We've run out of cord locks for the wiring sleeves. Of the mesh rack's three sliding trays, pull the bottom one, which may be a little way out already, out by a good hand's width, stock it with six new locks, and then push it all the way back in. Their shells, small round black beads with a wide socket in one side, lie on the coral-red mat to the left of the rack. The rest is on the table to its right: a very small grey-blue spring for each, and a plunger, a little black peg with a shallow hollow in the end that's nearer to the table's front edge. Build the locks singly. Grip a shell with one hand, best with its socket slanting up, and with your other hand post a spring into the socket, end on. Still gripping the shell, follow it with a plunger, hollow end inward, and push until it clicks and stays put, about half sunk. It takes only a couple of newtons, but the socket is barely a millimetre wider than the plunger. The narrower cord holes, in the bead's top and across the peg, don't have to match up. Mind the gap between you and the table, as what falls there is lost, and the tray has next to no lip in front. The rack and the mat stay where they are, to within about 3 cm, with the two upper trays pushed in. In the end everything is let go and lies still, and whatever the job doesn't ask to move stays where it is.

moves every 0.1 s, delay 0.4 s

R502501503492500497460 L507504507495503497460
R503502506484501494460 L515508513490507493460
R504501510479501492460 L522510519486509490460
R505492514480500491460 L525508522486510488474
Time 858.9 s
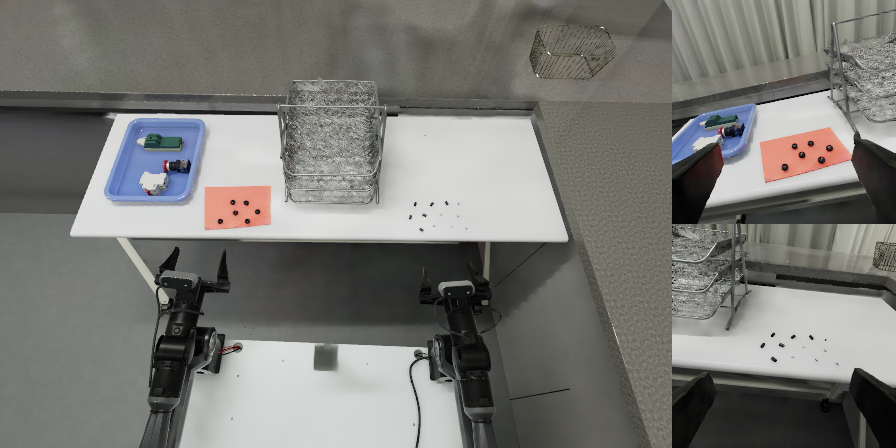C561 R565707336501522598599489502100 L421698342503508600598517496100

R506490518481499489464 L526506524487508488487
R508491521480498488481 L526506526488507489500
R510493525479497487495 L527506527489506490500
R511494527479495487500 L529507528490504490500
R511496530478493488500 L530508530491502492500
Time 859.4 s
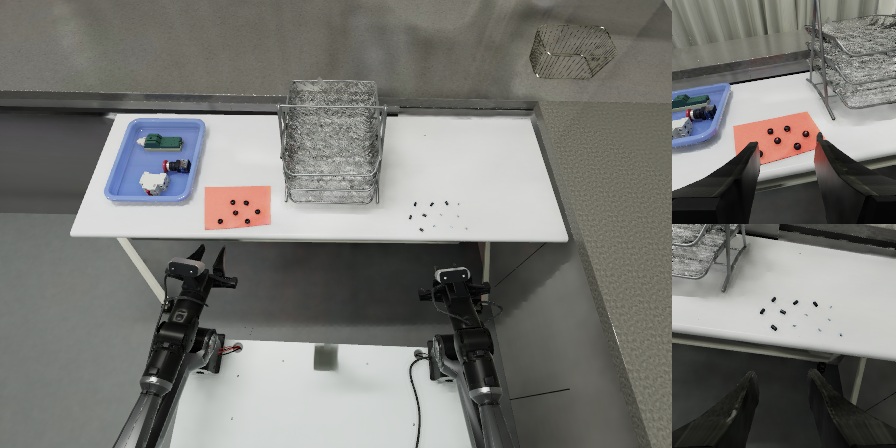C561 R565712338502547588599485506029 L427703346513523596599507484042

R511498532478491488500 L530509531493501494500
R512500535478489488500 L530510533495498497500
R514501537478487488500 L531510534496497499500
R515501539479484489500 L532511535498495502500
R516502541479482489500 L533512535500494503500
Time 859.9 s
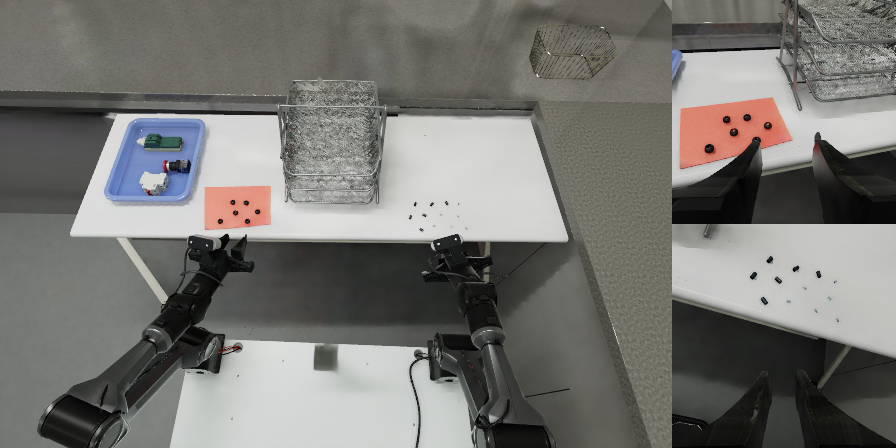C561 R569714348507573568594473519017 L439708356525538589597491477040

R516502543480479491500 L533511534503492505500
R517502543480478492500 L533510533505491505500
R516500538484478494500 L529507529506491505500
R514498532486480495500 L525505524506492505500
R510494522490484497500 L520502518505494504500
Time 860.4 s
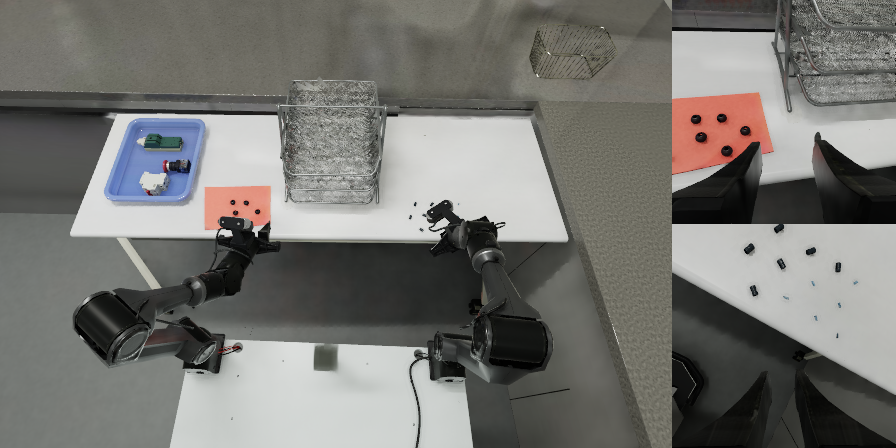C561 R574719364508590542583470548017 L451715369518545587598490485040

R507490515493488498500 L517500513505495503500
R505486507496492499500 L513497508504498502500
R504484502497494500500 L511495505504499501500
R502482498498497501500 L509493503503501500500
R501481495 L508491502503502500500
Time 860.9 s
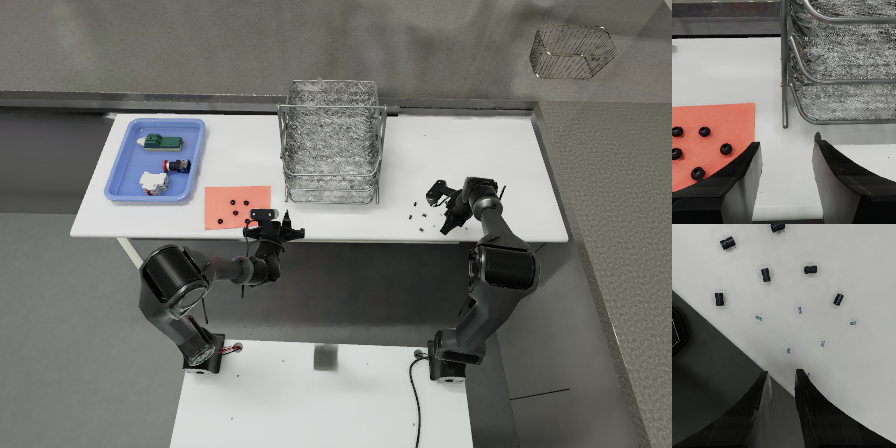C561 R580726381506597524564478573017 L461721380503542591600498498040

R500480494 L507491501503503500500
R500479494 L507491500503503500500
R501479494 L507491500503503500500
R500482495 L507491500502503499500
R500486496 L506492500502502499500
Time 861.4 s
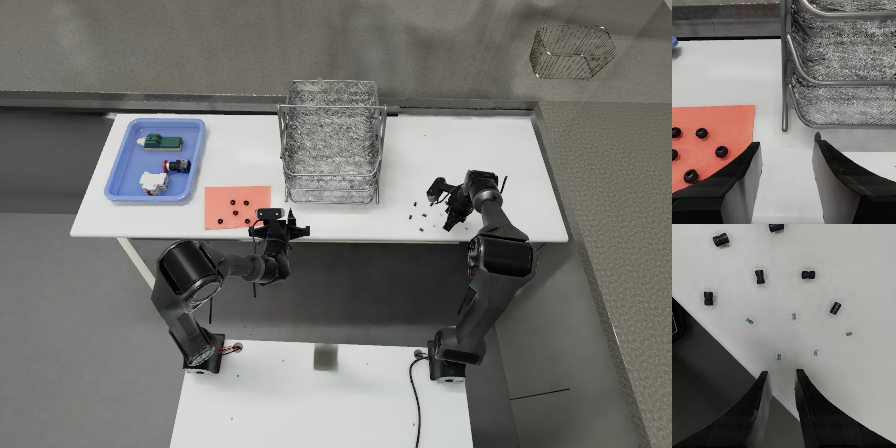C561 R581727384505598521559480578017 L462722381498541591600500502040

R499493497 L505493501
R500497498 L504495500
L502496500
L501497500
hold
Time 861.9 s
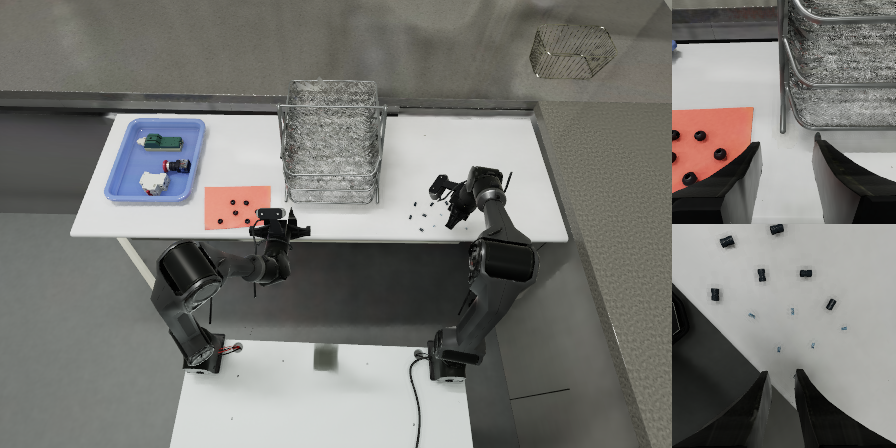C561 R581723383504598521559480578017 L463721381499540592600500501040

hold
hold
hold
R498508512495497500500 L498508517
R497517525489495501500 L497516534500500501500
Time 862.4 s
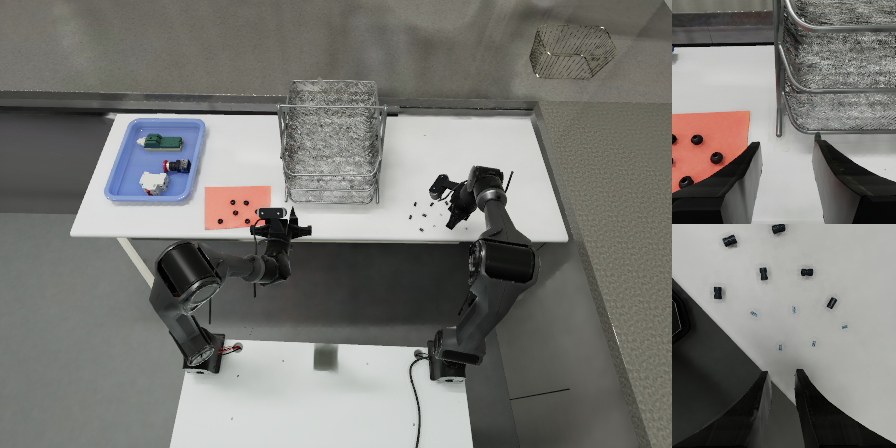C561 R581722382504598521559481578017 L464720381500539592600499500040

R496523528486494502500 L496521541
R495525523485494502500 L496523539
R493523515488495501500 L496519533
R492521509491496501500 L497514529
R492520503494498501500 L497510525
R492520500495498500500 L497507522
R492518498496498500500 L496505516
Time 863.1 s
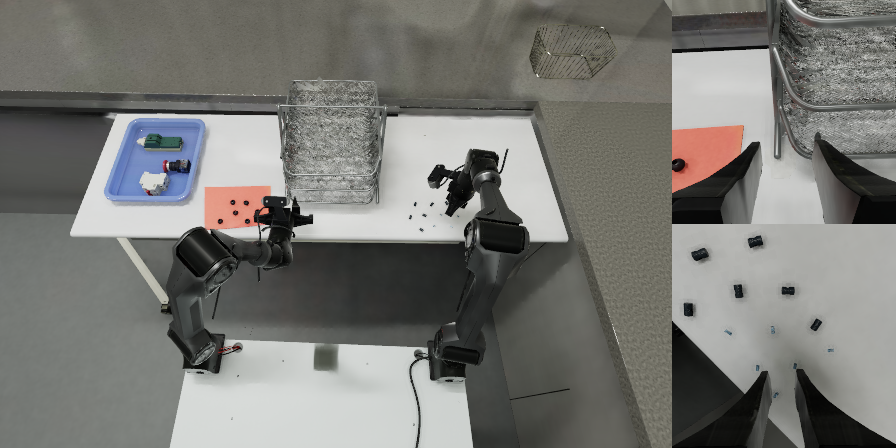C561 R582728393502599510556490582017 L464725394501537593600501499040

R493516499 L496504511
R495512499 L496503505499499498466
R496510498 L497502503499499498466
R496508496 L496501502499499498481
R496506495 L497501501
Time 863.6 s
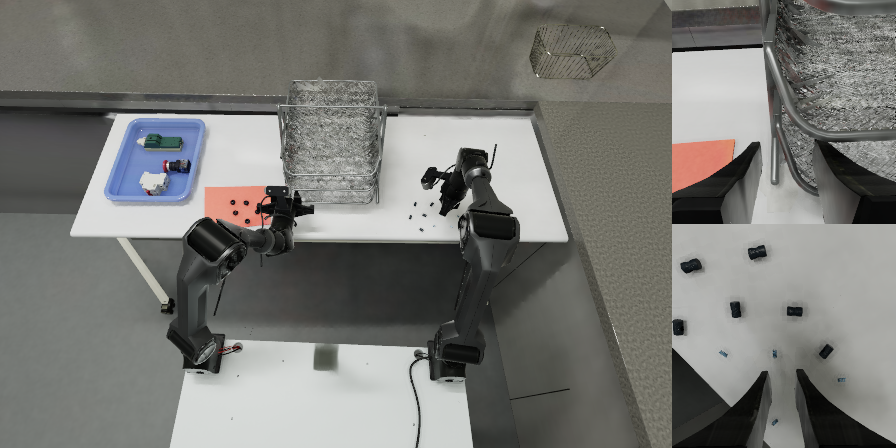C561 R579735395500600503553497585017 L464728403501538592600502498040

R496505495 L498501500
R496504495 L498501500
R497505495 L498501500499500501504
R498504496 L498501500
R499502497
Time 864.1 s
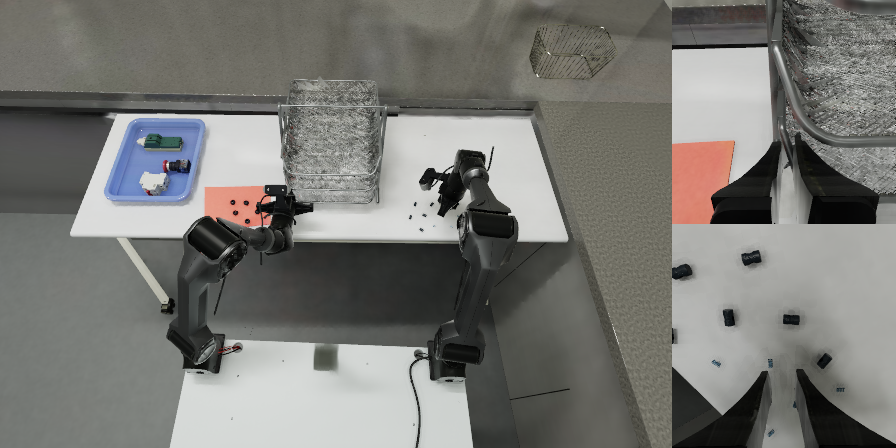C561 R579737396501600504553496585017 L464729404501538593600499499010

hold
hold
hold
hold
L499501494
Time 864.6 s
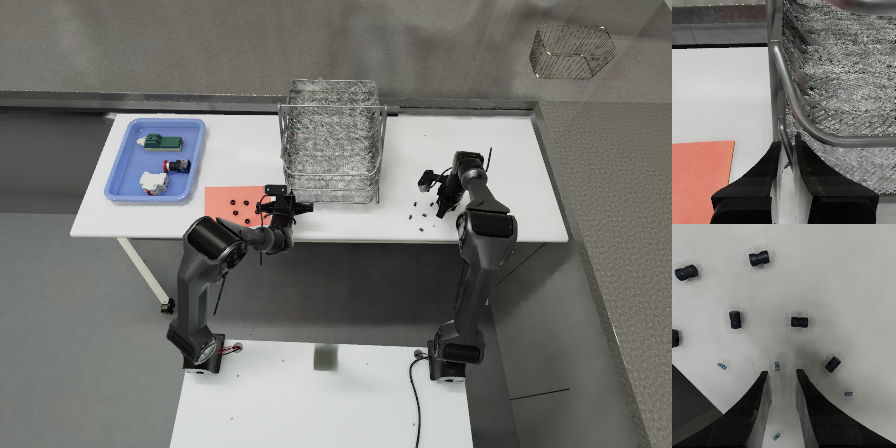C561 R578738395500600503553498585017 L464729404501538592600499499010

L499502487
L500502475
L498502465
L499502460
L499502459
L499502458
L499501458
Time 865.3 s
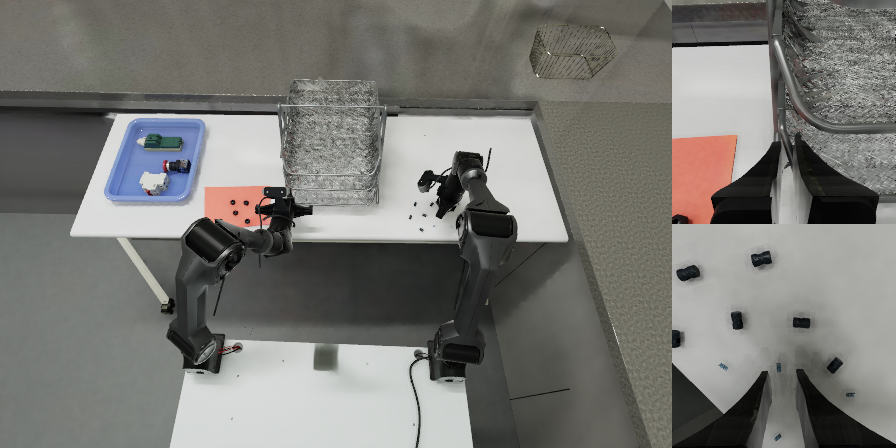C561 R578738395500600502553498585017 L464729401501539592600500499010

L499501458501499499500
L500501458
L500501458
L500501459
L500501465
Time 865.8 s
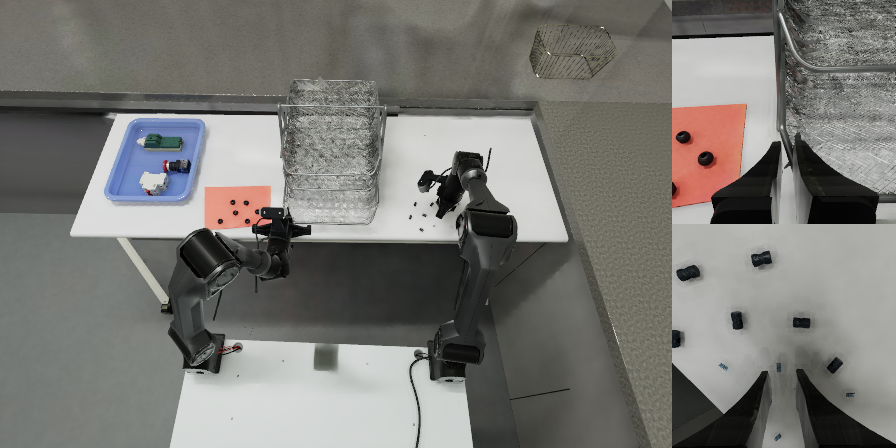C561 R578738395500600502553498585017 L463729385501539592600500499010

L501501472
L501500482
L501500490
L501500494
L501500496
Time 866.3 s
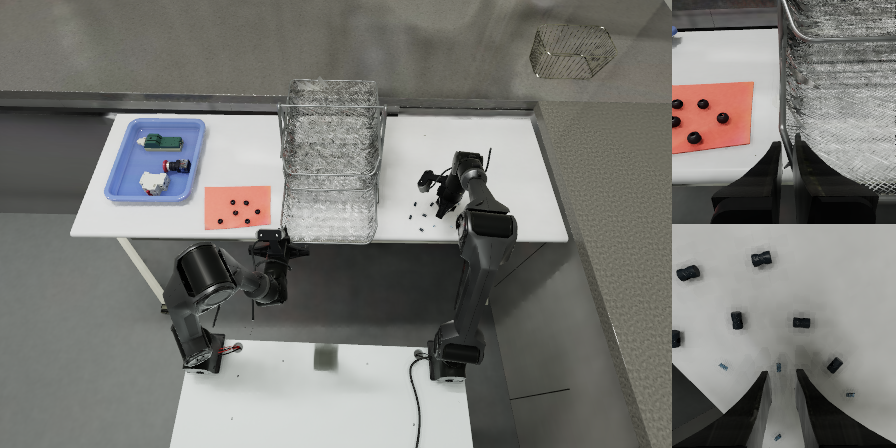C561 R578738395500600502553498585017 L462729369500539592600500500010

L501500496
L501500496
L501500497
hold
hold
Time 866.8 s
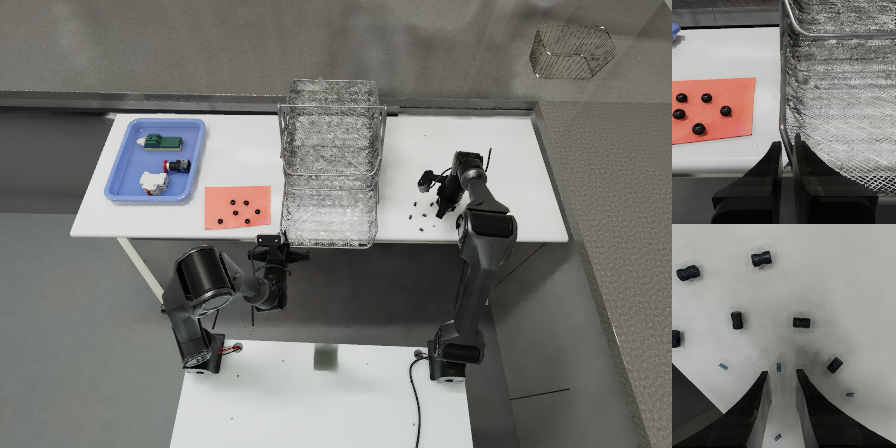C561 R578738395500600502553498585017 L462729368500539592600500500010

hold
hold
hold
hold
L500500500499500500526
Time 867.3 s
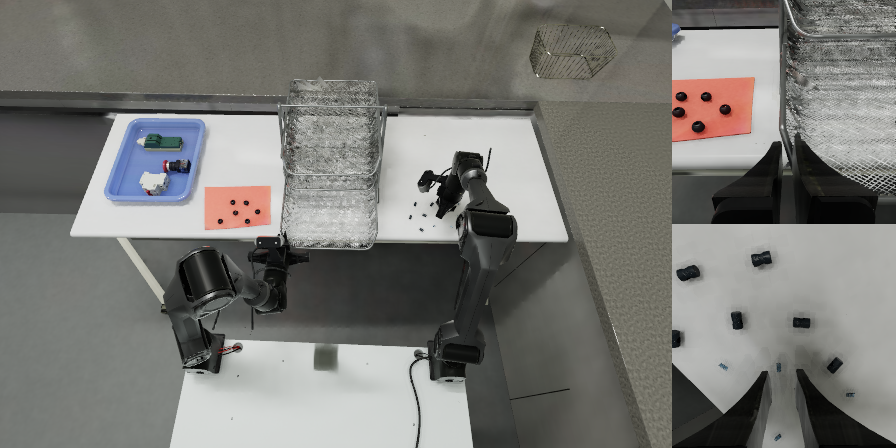C561 R578738395500600502553498585017 L462729367500538592600499500009

L500500500499501500526
L499500501499500499515
L498501501
L497501501
L497501500
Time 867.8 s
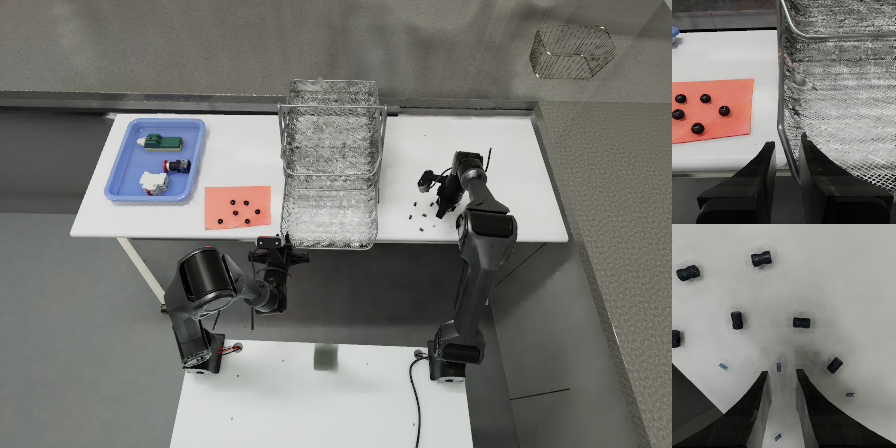C561 R578738395500600502553498585017 L463729367501538593600500499026

L498501500
L495484494498499501500
L491466488497499504500
L479465491490504516500
L470474496483510527500
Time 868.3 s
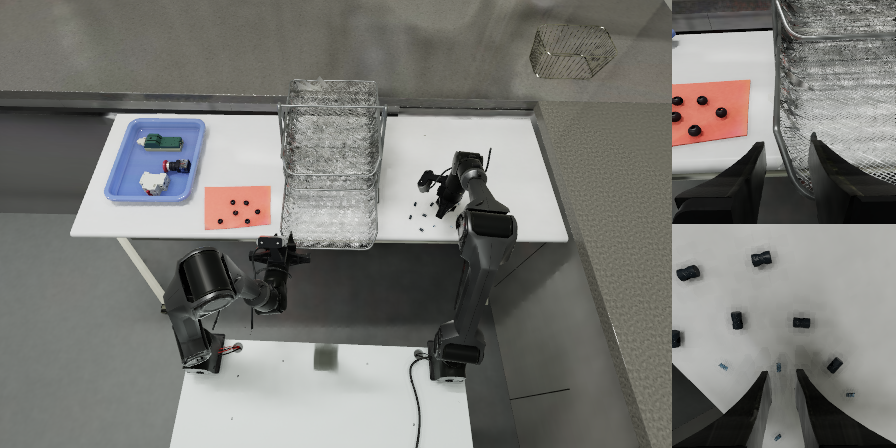C561 R578738395500600502553498585017 L463728367502538593600500498034

L466486505481519532500
L467492510482525532500
L473498515486527526493
L479501519490527520494
L485505524491526513500
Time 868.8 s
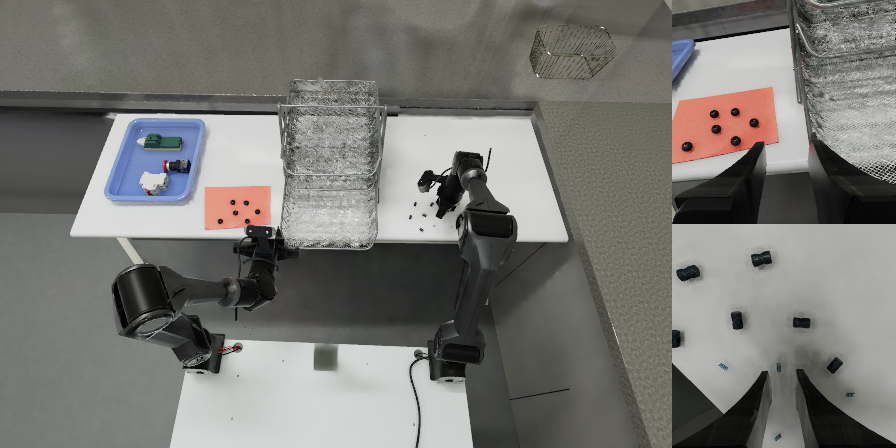C561 R578738395500600502553498585017 L454716365497548588599515495034

L489508528491526508500
L489512533487529506500
L487518535482531504500
L486520534477534505500
L485521531473535506500
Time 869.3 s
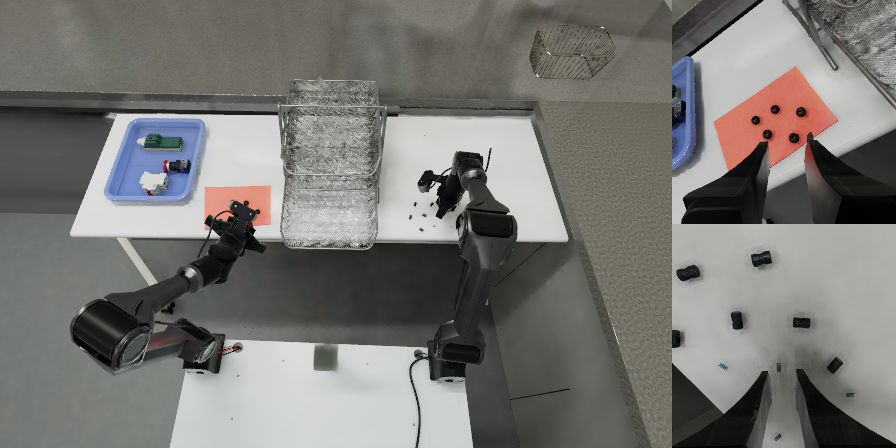C561 R578738395500600502553498585017 L437716372501562579584542466028

L485520525472533508500
L484518521472531510500
L484515517473528512500
L485513514474526514500
L486510511475522516500
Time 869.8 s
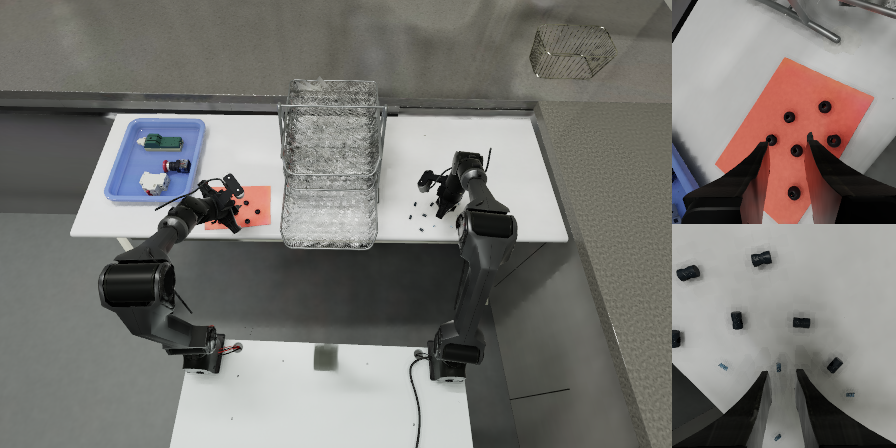C561 R578738395500600502553498585017 L426722389520579558556539427028

L488508508477519516500
L493507503480514514500
L498507499482511512500
L504509495485506507500
L508511491487503503500
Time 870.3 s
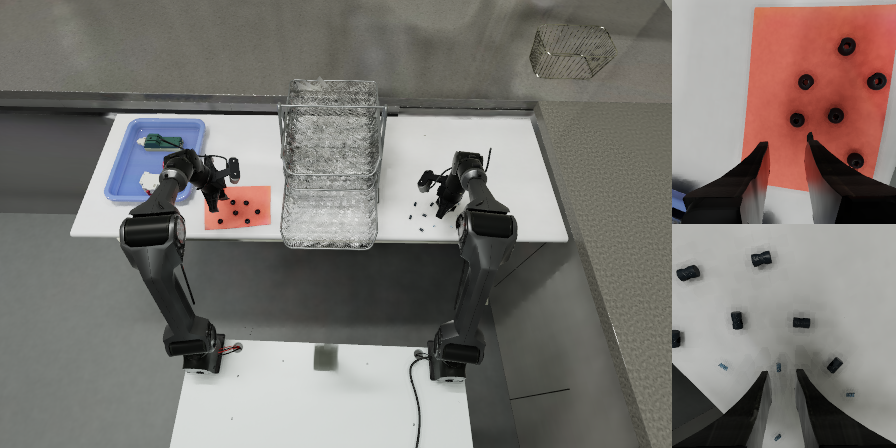C561 R578738395500600502553498585017 L415728401512596524516522404028

L510510488490501500500
L511508488491500499500
L510502488493500498500
L510498489494500498500
L509494489495499498500
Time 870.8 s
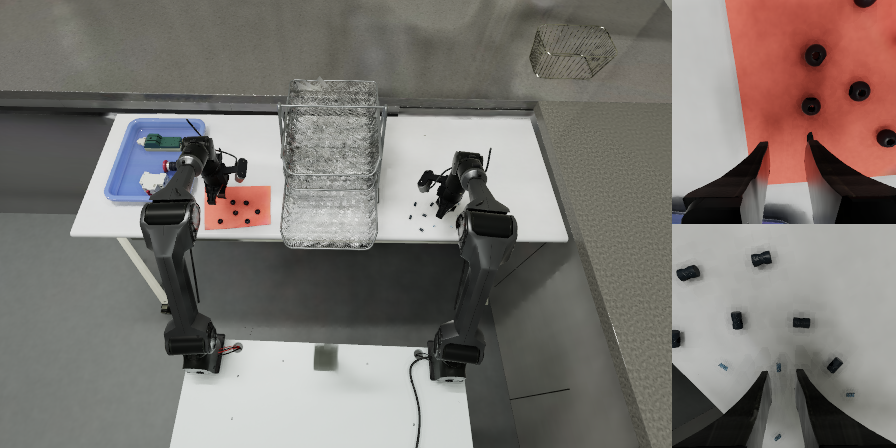C561 R578738395500600502553498585017 L412736405498600508501508400028

L509492489495499498500
L508492489495499498500
L508492489495500498500
L508491489495500498500
L508491489495500498500
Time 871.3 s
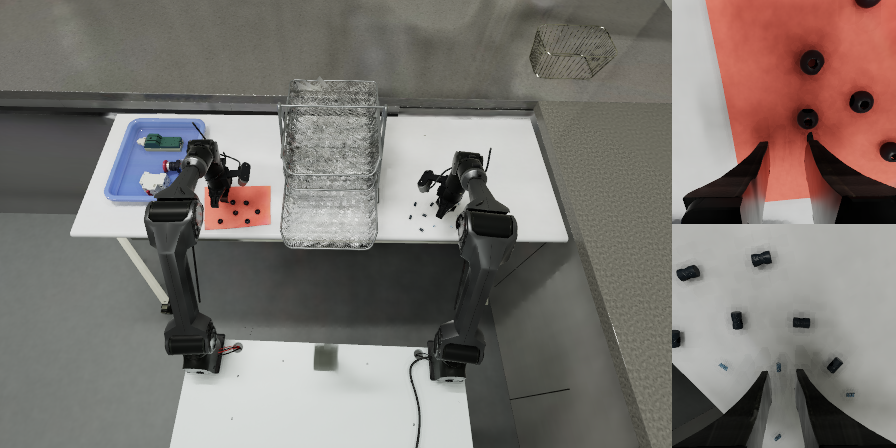C561 R578738395500600502553498585017 L413739405498600505500505400028

L507491490496500498500
L505493492497500498500
L503494495
L502496497
L501498498
hold
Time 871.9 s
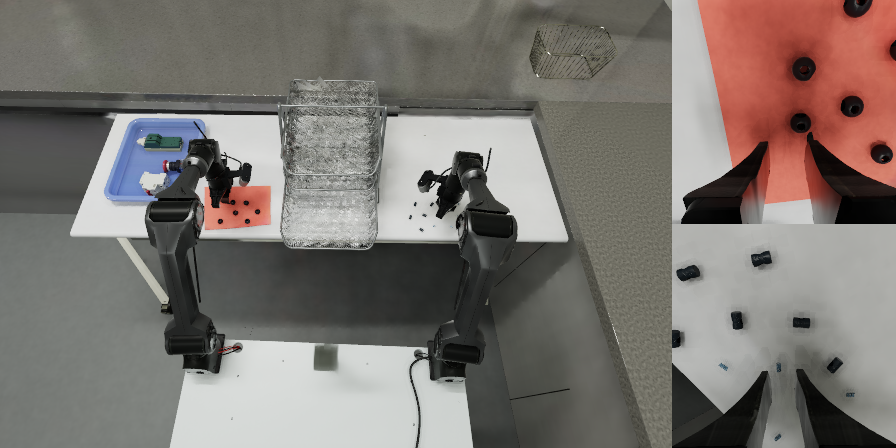C561 R578738395500600502553498585017 L414739403499600502500502400028

hold
hold
hold
R498505500 L501505499
R497510499 L502509498500499500500
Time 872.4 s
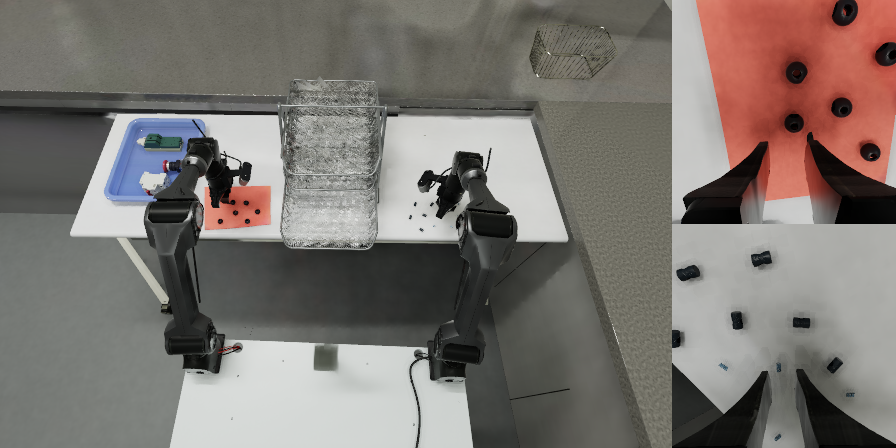C561 R578738395500600502553498585017 L415737402500600501501501400028

R497513499 L503513497
R496515500 L504514497
R497514501 L503514499
R497514501 L502513499
R497512501 L501513500
R497510501 L500513500
R497508501 L500511500
R497507501 L500510499
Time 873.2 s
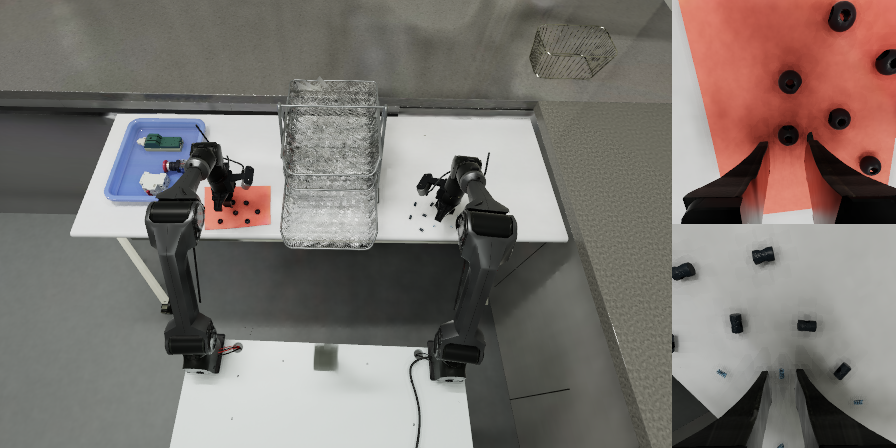C561 R577741394501600503553497585017 L416740401500600501500501400028

R497507501 L500509499
R497506500 L500508499
R498503500 L500508499
L500508499
L500507499
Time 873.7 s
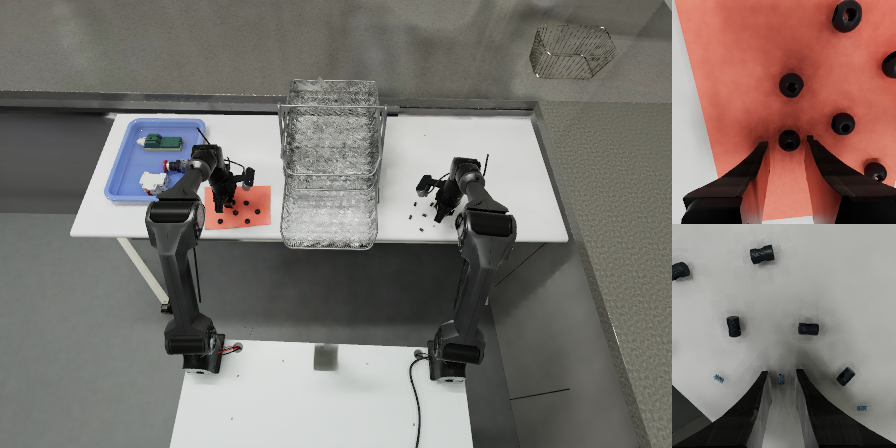C561 R577743394500600502553498585017 L417742401500600502501502400028

R499502499 L500504500
hold
hold
R499501499 L500501500499499500480
L500501500499499500480
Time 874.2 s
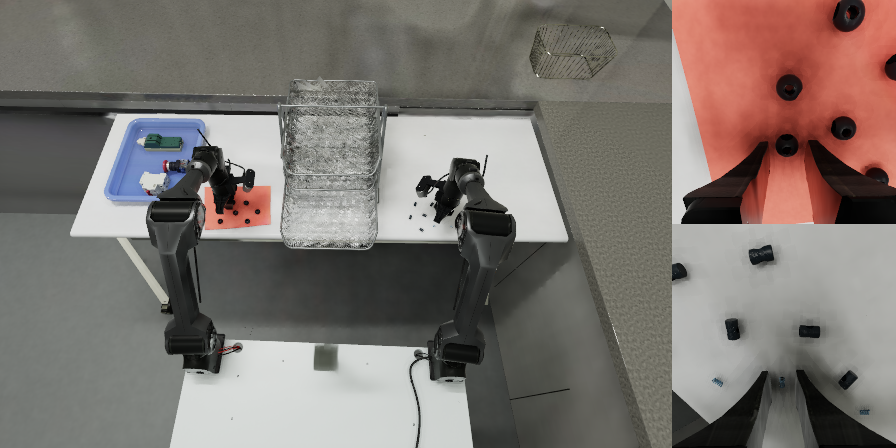C561 R577744394500600502553498584017 L417743401500600502501502400028

R499501499499500500484 L506475498503496497490
R499501500500500500484 L511449497506493494494
R493474498503502503500 L526442490512483485495
R486449495506504505500 L537446484516475478495
R488452496505504505500 L544456481518468473490
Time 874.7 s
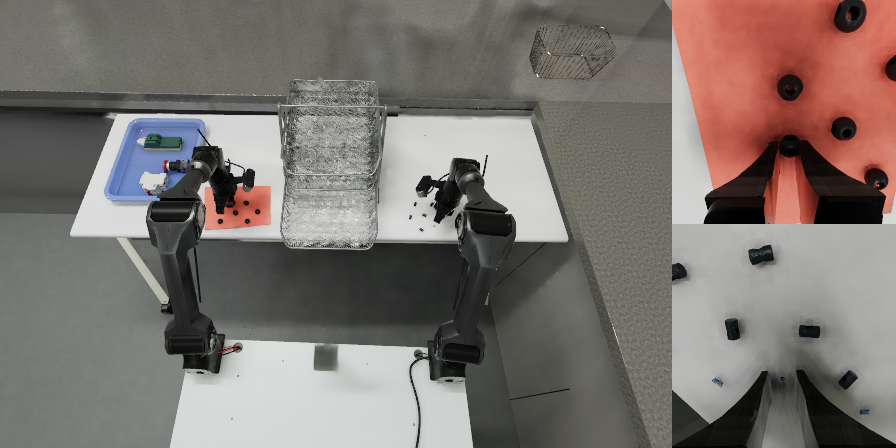C561 R577744394500600502553498584011 L417743401500600501502501400014

R492467497504503504500 L546461484520465471490
R496484499502501502499 L548460486520464470490
R497491500 L550458488520464469490
R477475493509507509499 L555457487520465471490
R457458486517514516499 L558457486520466472490
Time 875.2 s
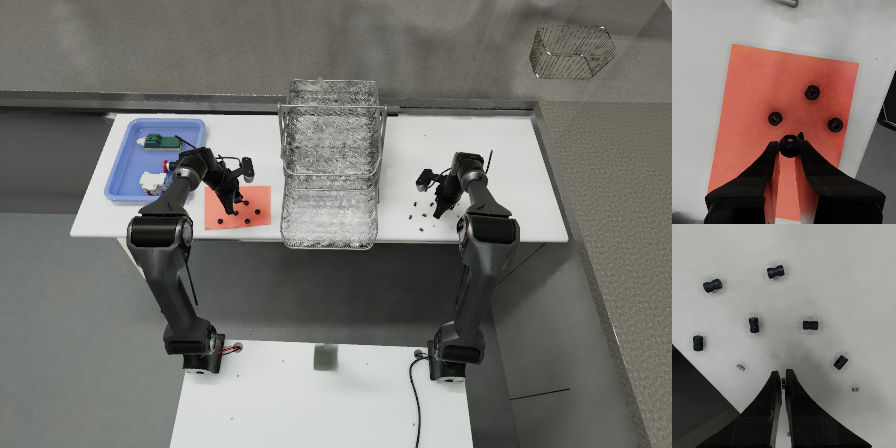C561 R574734393498600506555496583002 L429726394520596520533513406014

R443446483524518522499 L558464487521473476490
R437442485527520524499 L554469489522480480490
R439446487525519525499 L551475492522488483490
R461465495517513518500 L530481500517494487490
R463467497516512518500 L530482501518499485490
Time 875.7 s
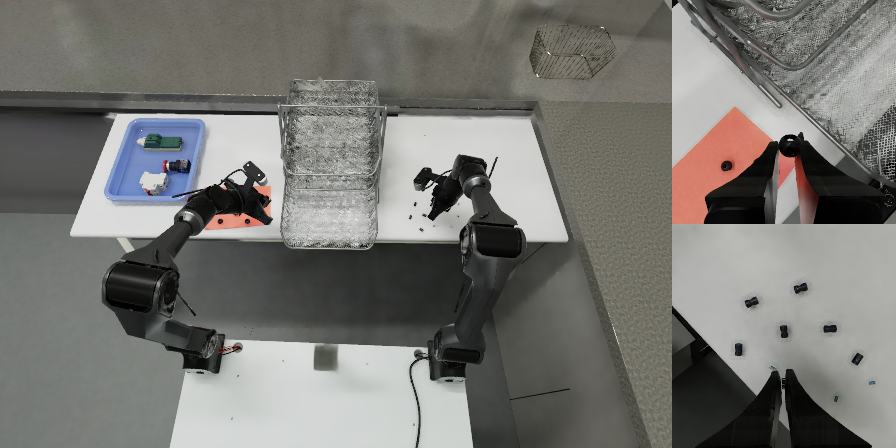C561 R566726388489598515563495577002 L454712383536576554575511435014

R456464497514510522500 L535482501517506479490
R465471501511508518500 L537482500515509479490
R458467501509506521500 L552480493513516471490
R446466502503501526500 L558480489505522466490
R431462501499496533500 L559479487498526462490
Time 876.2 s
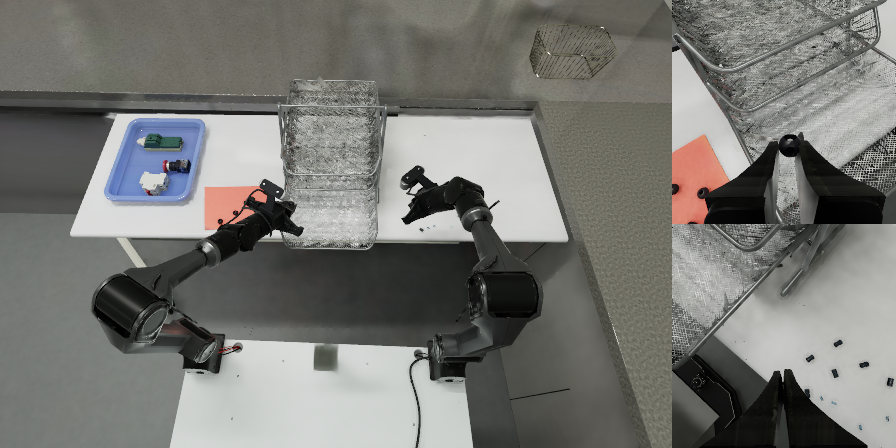C561 R546709380471585543578495563000 L470708377540557571585506448014

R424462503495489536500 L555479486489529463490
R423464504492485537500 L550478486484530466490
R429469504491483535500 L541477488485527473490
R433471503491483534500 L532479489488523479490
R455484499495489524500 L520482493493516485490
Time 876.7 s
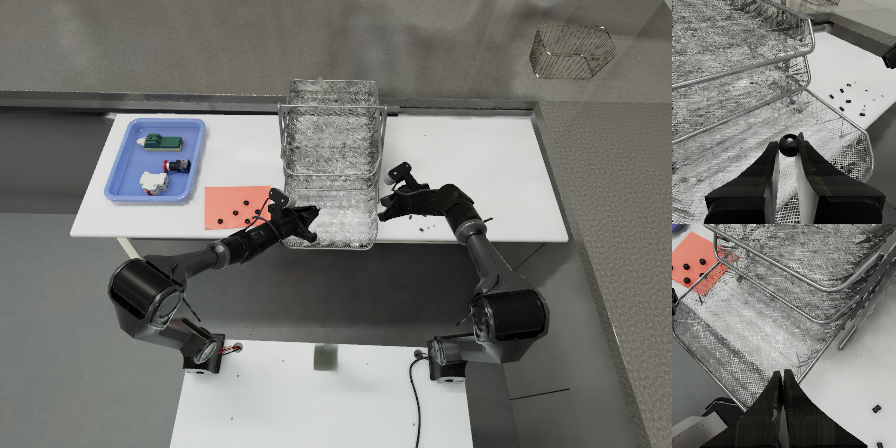C561 R524696377445569546575517563000 L487706373570537561571478433014

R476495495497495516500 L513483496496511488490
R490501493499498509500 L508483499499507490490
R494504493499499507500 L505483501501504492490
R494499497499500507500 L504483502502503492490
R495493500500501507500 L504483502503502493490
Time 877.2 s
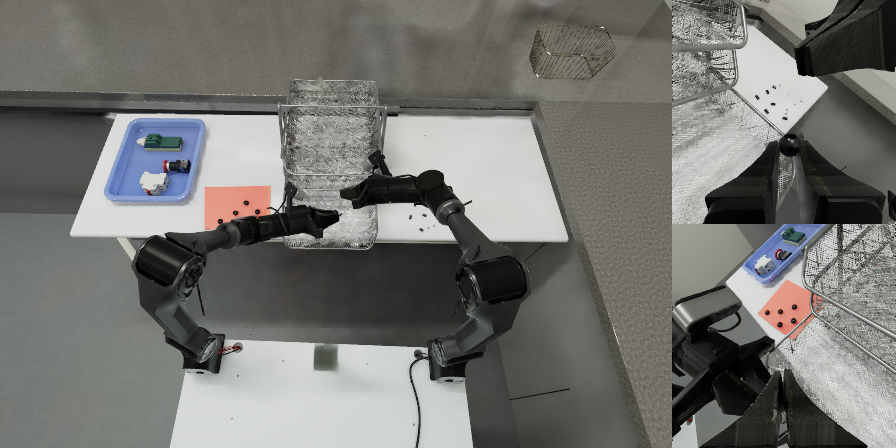C561 R501690377416547527550547572000 L500704368591527532542447426014

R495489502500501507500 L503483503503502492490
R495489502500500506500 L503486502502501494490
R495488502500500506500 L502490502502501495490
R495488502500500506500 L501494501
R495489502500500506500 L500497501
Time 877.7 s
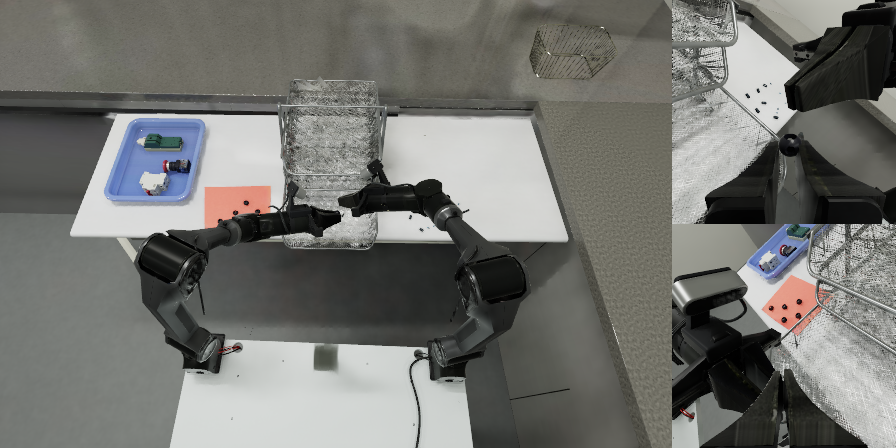C561 R500694375415546526549549572000 L501703367593525528537445426014

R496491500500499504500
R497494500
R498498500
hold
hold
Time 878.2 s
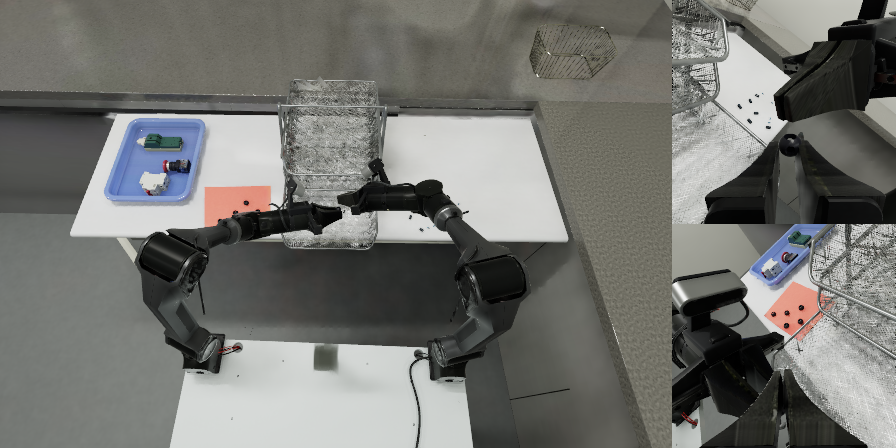C561 R499692375414543527548550572000 L501700368594520527534444424014

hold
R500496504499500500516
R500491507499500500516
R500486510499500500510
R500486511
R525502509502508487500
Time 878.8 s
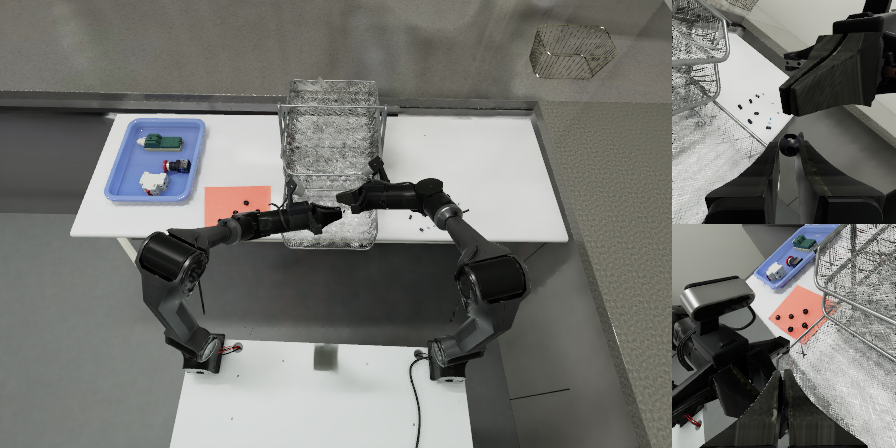C561 R499691376413541527546551573003 L501700368594520527534444424014

R551517507506515475500
R572527508509521467500
R581530509511524465500
R585534511504529468500
R588537513498533473500
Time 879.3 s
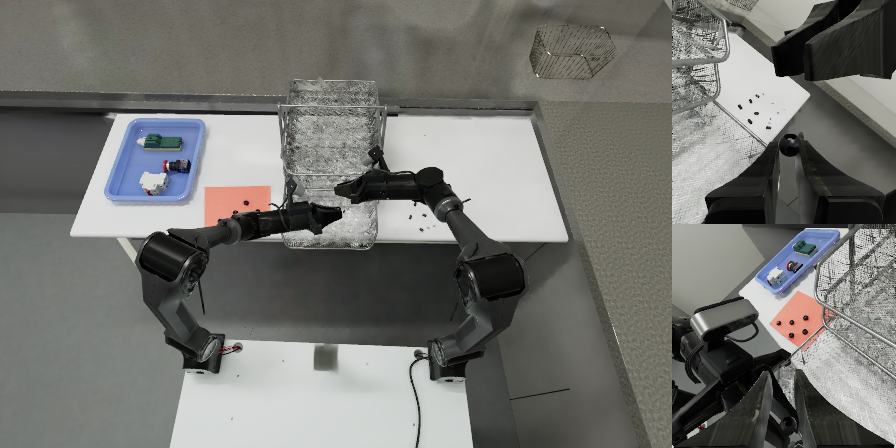C561 R501687378415545528550549572016 L501700368594520527534444424014

R584538515486540483500
R578538516478544492500
R568537516473548499500
R560537516471549502500
R556535516472550502500
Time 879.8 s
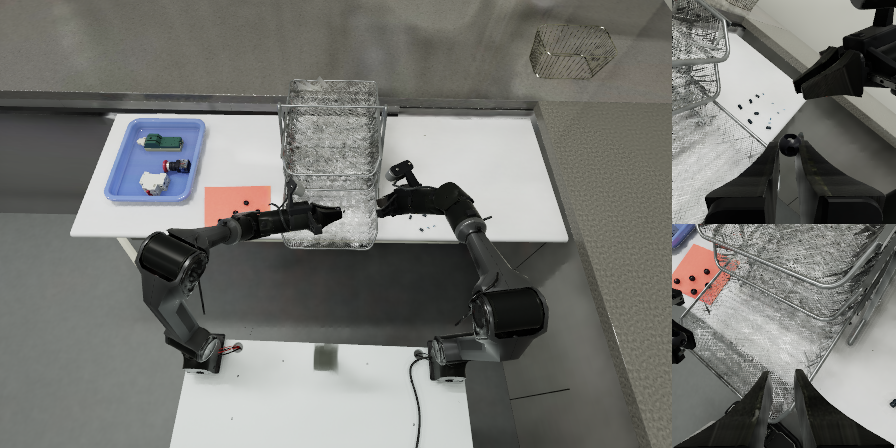C561 R529699377451574546583523551016 L501700368594520527534444424014

R555534515473551500500
R555534514474552497500
R555534513475552494500
R554533512478551491500
R554532511480549488500
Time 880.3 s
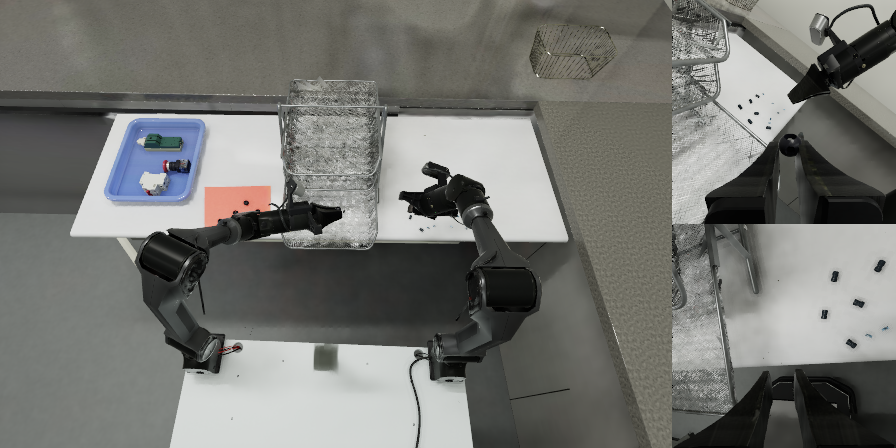C561 R551714380474592530592533478016 L501700368594520527534444424014

R545528509486538487500
R537524506491528487500
R527521504496515489500
R520519505500507490500
R516517505502502491500
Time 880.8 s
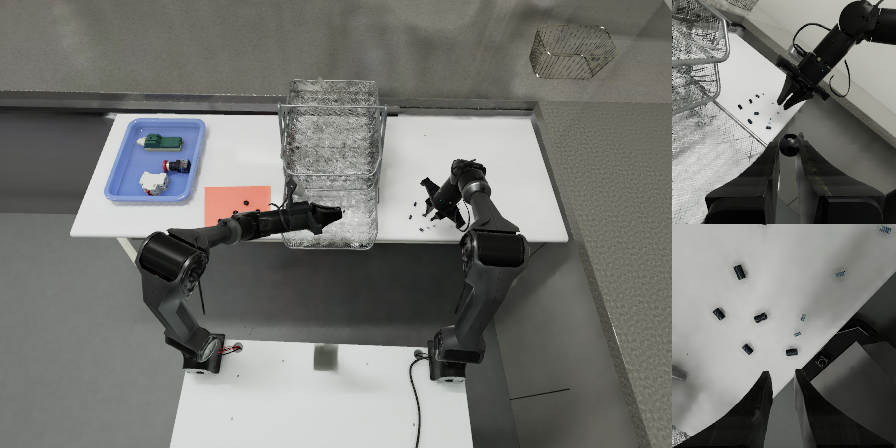C561 R567728383489599504551509415016 L501700368594520527534444424014

R514516506504500492500
R513514505504498492500
R513511504503497492500
R513506503503497493500
R513503503503497493500
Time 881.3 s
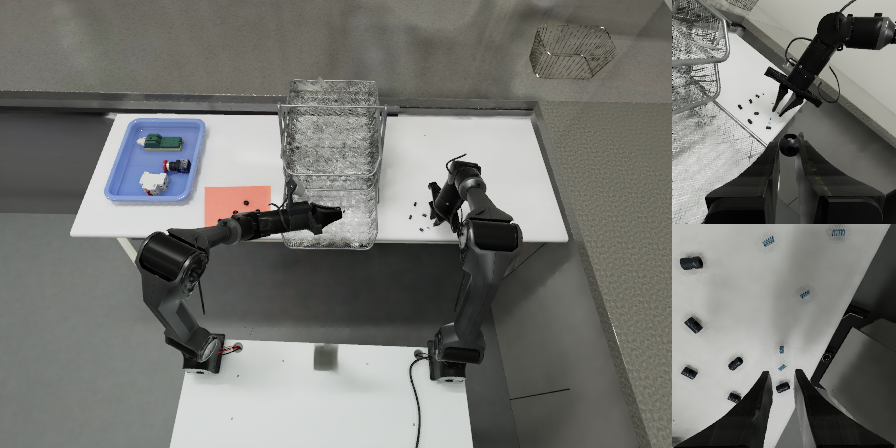C561 R571737383494600496531498405016 L501700368594520527534444424014

R514502503504496493500
R514502503504497493500
R514502503503496493500
R512500503503497493500
R509498502502498495500
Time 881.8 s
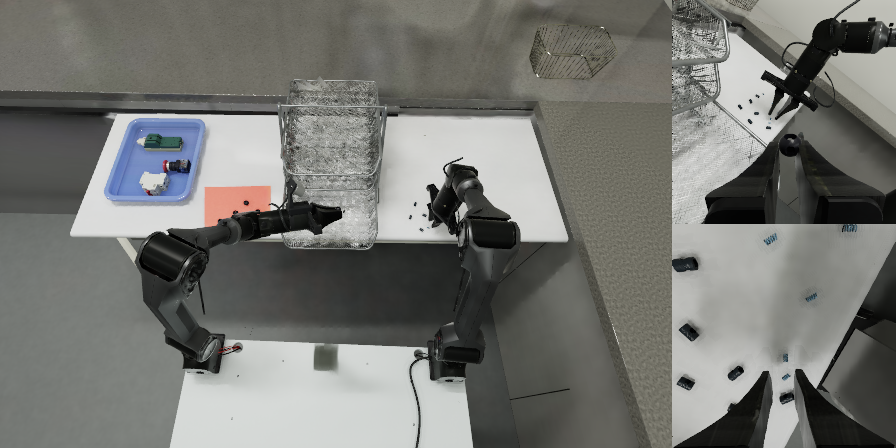C561 R570739384494600496531498405016 L501700368594520527534444424014

R506498501501499497500
R503498501
R501498501
R500498501
R500498501
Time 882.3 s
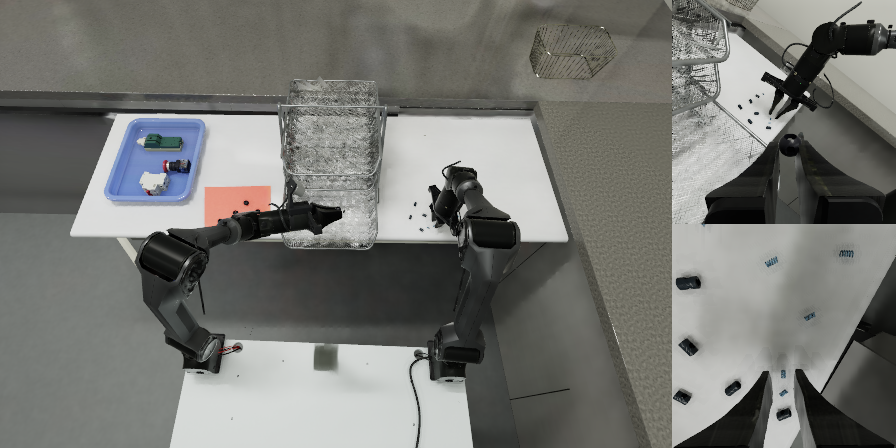C561 R573740384500600498533498406016 L501700368594520527534444424014

hold
hold
hold
R499503500501502500500
R498506500501505500500
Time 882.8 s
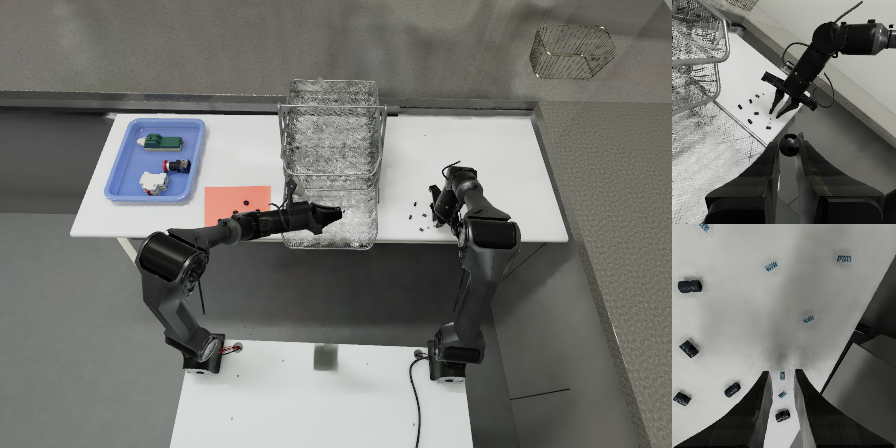C561 R574740384500600498533498406016 L501700368594520527534444424014

R498509500500505500500
R498511499
R499512498
R499513498
R500512498
R500510497
R500508497
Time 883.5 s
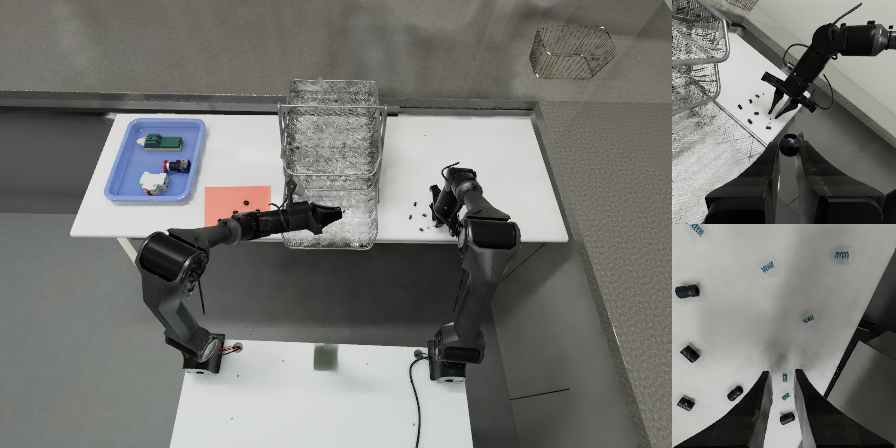C561 R573740384501600500529500404016 L501700368594520527534444424014

R500508497
R500508497
R500508497
R500506497
R500503498
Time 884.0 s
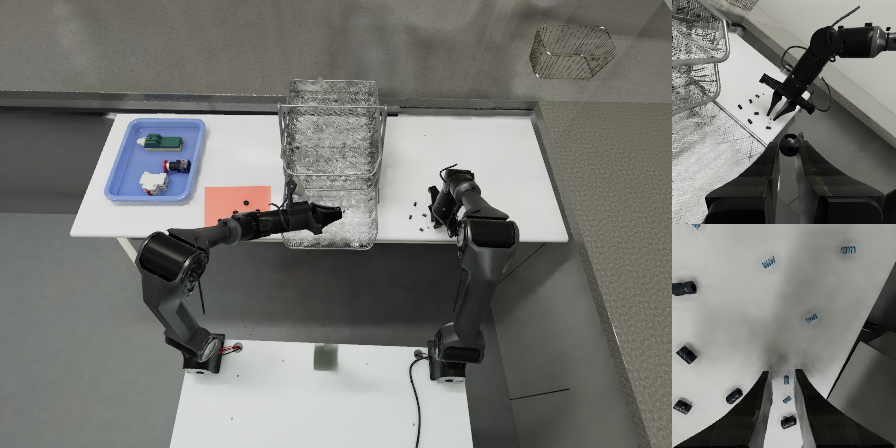C561 R573742384501600500529500404016 L501700368594520527534444424014

hold
hold
hold
R500501500
R500503500
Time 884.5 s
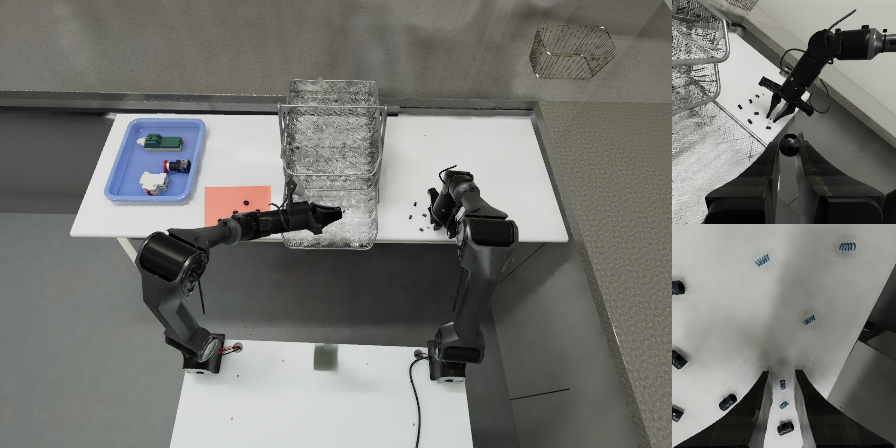C561 R573744384500600498529498404016 L501700368594520527534444424014

R500502500
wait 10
R500501500
R500501500500500500485
R500501500500500500485
R500501497
R501501497
R501501497
R500500497
R495475496502491502499
R489450496505483504499
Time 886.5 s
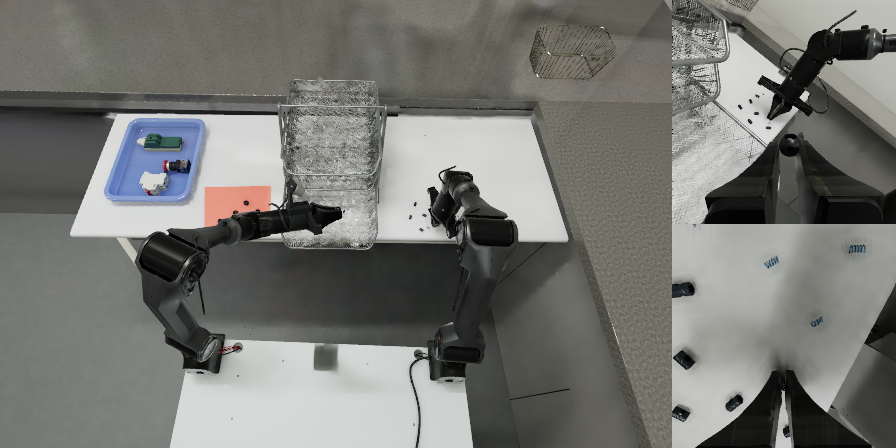C561 R573744385501600500529500404002 L501700368594520527534444424014

R477441496513467506499
R466442500521456507499
R460450501526449506499
R458455502529447504499
R457455504533448501499
R457453506535449498499
R457452507538450495499
